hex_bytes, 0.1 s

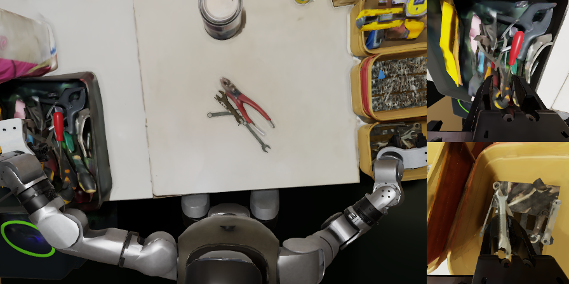R 448 833 -73, 51 78 36, 32 22 -92, 14. L -481 704 -80, -23 96 15, 96 20 18, 32. Camera 874, -6 99 -9, 100 6 0

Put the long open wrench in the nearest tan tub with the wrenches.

7E8804819800800800FFF8008008008008008009B4
